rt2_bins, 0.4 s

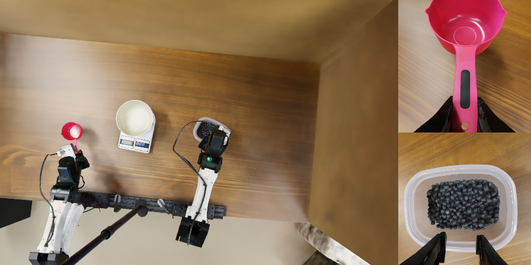R 335 -302 123, 40 -2 -92, -41 -90 -16, 27. L 214 300 84, 60 28 -75, 42 -91 -1, 20. Camera 271 -250 1342, 7 1 -100, 10 -99 0

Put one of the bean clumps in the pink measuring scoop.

0 128 128 128 128 128 128 182 128 128 135 128 131 128 255
